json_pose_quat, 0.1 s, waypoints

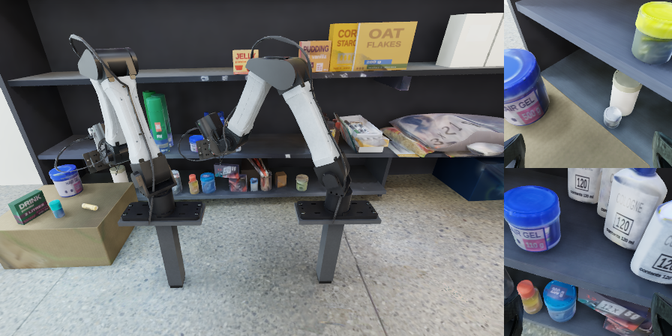R 346 131 56, 90 20 -39, 26 -96 11, 85. L 281 521 40, 65 64 -40, 71 -71 1, 84. Camera -556 -1 439, 89 -1 -46, -1 -100 0
{"right": {"position": [0.346, 0.131, 0.056], "rotation": [0.028, -0.823, -0.141, -0.550], "gripper": 0.085}, "left": {"position": [0.281, 0.521, 0.040], "rotation": [0.205, -0.772, -0.323, -0.507], "gripper": 0.084}}

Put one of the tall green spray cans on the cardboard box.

{"right": {"position": [0.338, 0.117, 0.081], "rotation": [0.049, -0.809, -0.124, -0.572]}, "left": {"position": [0.292, 0.485, 0.065], "rotation": [0.186, -0.775, -0.293, -0.528]}}
